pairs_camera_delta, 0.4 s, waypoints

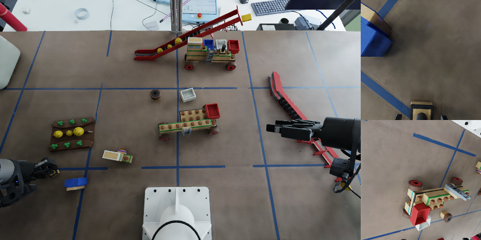R 286 17 464, -65 -10 75, -76 14 -63, 72. L -545 215 624, -1 32 95, -81 56 -20, 52. Camera 699, 1 -32 -95

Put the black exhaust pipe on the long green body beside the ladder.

R: position x=+0 y=+0 z=+0 rotation rx=+0.0 ry=-0.1 rz=+0.0 grip=-1 | L: position x=+0 y=+6 z=+15 rotation rx=+0.0 ry=+0.1 rz=+0.3 grip=-41
